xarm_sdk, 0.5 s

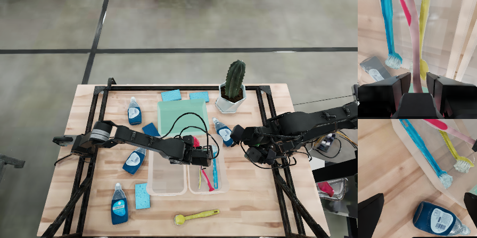R -44 -234 170, -7 34 -94, 54 80 25, 79. L -31 -61 76, 28 -38 -88, -2 92 -40, 22. Camera -255 13 928, 42 1 -91, 0 -100 -1
right.set_servo_cartesian([-43.8, -234.0, 170.4, 164.9, -14.2, 149.6])
right.set_gripper_position(842)
left.set_servo_cartesian([-30.6, -61.1, 76.3, -155.7, 14.4, -172.2])
left.set_gripper_position(239)

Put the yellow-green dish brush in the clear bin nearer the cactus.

right.set_servo_cartesian([-43.6, -233.8, 170.5, 164.8, -14.3, 149.6])
right.set_gripper_position(845)
left.set_servo_cartesian([-38.6, -45.4, 113.2, -155.5, 15.2, -174.4])
left.set_gripper_position(267)
